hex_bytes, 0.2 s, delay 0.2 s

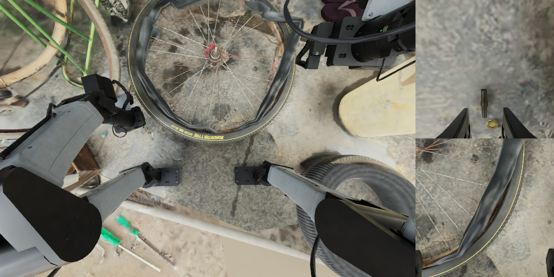R 254 257 223, 0 89 45, 100 0 0, 98. L -272 530 155, -1 99 14, 94 -4 35, 28. Camera 561, 1 98 17, 100 -1 0

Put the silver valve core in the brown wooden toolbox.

8008008008008008000007D380083A8037EA806BB7
